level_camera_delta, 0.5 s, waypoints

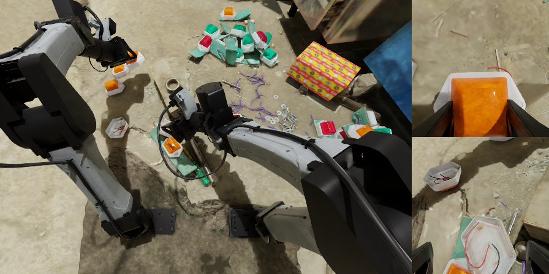R -101 456 235, -81 50 29, 47 28 84, 75. L -281 447 496, 29 75 60, 92 -38 3, 41. Camera 563, 1 93 37, 100 -1 0

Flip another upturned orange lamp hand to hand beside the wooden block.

R516534486497477483501 L498538528507532536459
